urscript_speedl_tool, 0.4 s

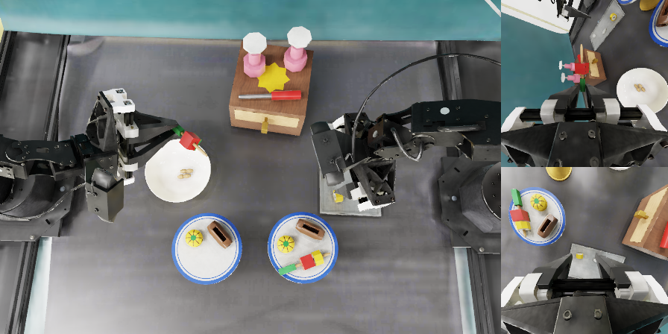R 147 650 181, -35 93 -7, -22 -1 98, 44. L -132 577 240, 81 44 38, -22 84 -50, 10. Camera 787, -1 96 29, 100 1 0

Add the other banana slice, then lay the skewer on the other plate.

speedl(in_tool([-0.069, -0.019, 0.042, -0.03, -0.12, 0.18]), a=5) # right
rq_move(69) # right
speedl(in_tool([0.000, 0.000, 0.000, 0.00, 0.00, 0.00]), a=5) # left
rq_move(255) # left
